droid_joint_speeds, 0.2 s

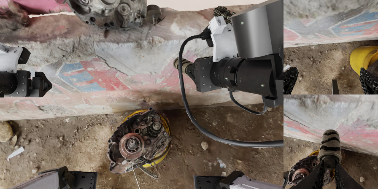R joints 34 84 114 -78 2 17, 284 -116 386, 57 35 -75, 33 -93 -18, 18. L joints 13 78 98 -84 6 11, 274 346 312, 44 -1 -90, 0 -100 1, 94. Camera 57 3 705, 44 3 -90, 3 -100 -2

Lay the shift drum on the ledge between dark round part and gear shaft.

[-0.33, 0.06, 0.20, 0.28, -0.17, -0.35, 1.00, 0.00, 0.00, 0.00, 0.00, 0.00, 0.00, 0.00]
